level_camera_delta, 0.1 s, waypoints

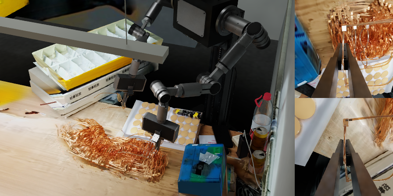R -130 1260 1566, -28 96 -11, -90 -30 -33, 4. L 46 1232 1200, -8 100 4, -88 -9 46, 3. Camera 1375, 0 62 79, 100 0 0

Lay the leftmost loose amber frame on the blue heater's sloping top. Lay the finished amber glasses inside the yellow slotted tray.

R496413503499483502496 L529464481499529498497
